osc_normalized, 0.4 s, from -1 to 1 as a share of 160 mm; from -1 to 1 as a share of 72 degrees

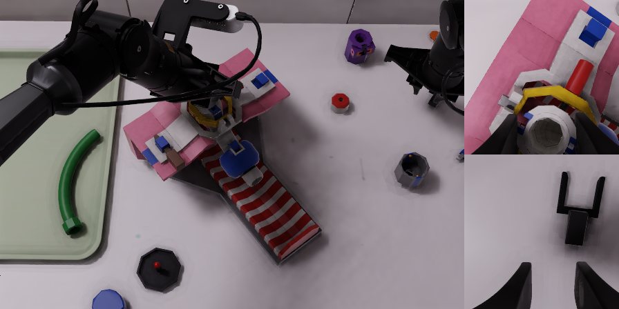R 468 -292 54, 14 -6 -99, -44 -90 -1, 26. L 401 52 167, 30 -34 -89, -35 -91 23, 34. Camera -28 -8 864, 43 2 -90, 2 -100 -1

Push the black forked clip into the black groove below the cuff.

[0.018, -0.062, -0.024, -0.011, -0.001, -0.039, 0.48, 0.000, 0.000, 0.000, 0.000, 0.000, 0.000, 0.53]
